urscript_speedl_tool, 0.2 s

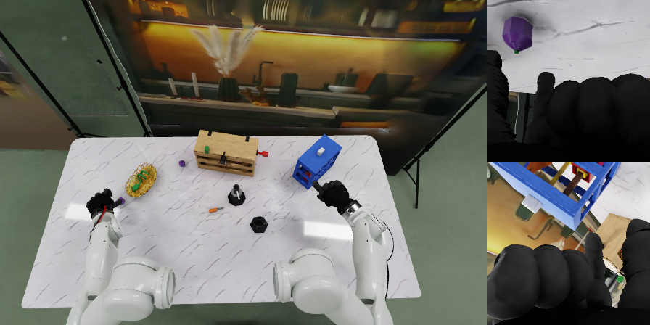R 317 1121 514, -45 83 32, 29 48 -83, 34, tips -5 -123 194, 0 -178 195, 10 -130 121, 20 -128 110, 29 -125 98. L -574 1243 518, 27 87 42, -84 0 54, 43, tips -51 128 184, -46 191 185, -16 137 116, -2 136 108, 9 134 100. Camera 1298, 0 87 50, 100 0 0

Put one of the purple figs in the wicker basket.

speedl(in_tool([0.000, 0.000, 0.000, 0.00, 0.00, 0.00]), a=5) # right
rq_move(154) # right
set_thumb([0.000, 0.000, 0.000]) # right
set_index([0.000, 0.000, 0.000]) # right
set_middle([0.000, 0.000, 0.000]) # right
set_ring([0.000, 0.000, 0.000]) # right
set_little([0.000, 0.000, 0.000]) # right
speedl(in_tool([0.021, -0.012, 0.118, 0.01, 0.00, 0.04]), a=5) # left
rq_move(138) # left
set_thumb([0.000, 0.000, 0.000]) # left
set_index([0.000, 0.000, 0.000]) # left
set_middle([0.000, 0.000, 0.000]) # left
set_ring([0.000, 0.000, 0.000]) # left
set_little([0.000, 0.000, 0.000]) # left
